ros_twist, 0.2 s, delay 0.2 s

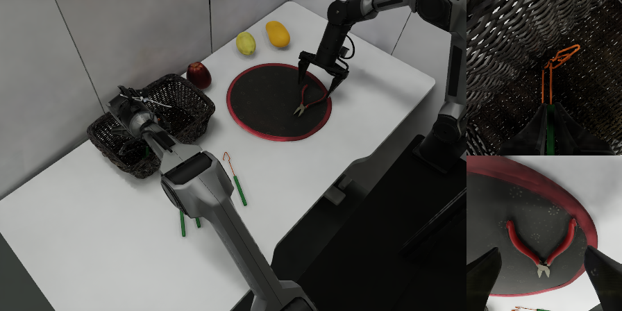R 351 -258 43, -6 34 -94, -99 -16 1, 87. L 556 193 32, 23 -23 -95, -65 -76 2, 7. Camera -14 451 839, 38 -39 -84, -71 -71 1

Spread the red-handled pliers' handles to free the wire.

right_twist: {linear: {x: 0.005, y: 0.000, z: -0.040}, angular: {x: 0.00, y: 0.00, z: 0.00}}
right_gripper: {position: 0.088}
left_twist: {linear: {x: -0.009, y: 0.000, z: 0.070}, angular: {x: 0.01, y: 0.00, z: 0.00}}
left_gripper: {position: 0.022}
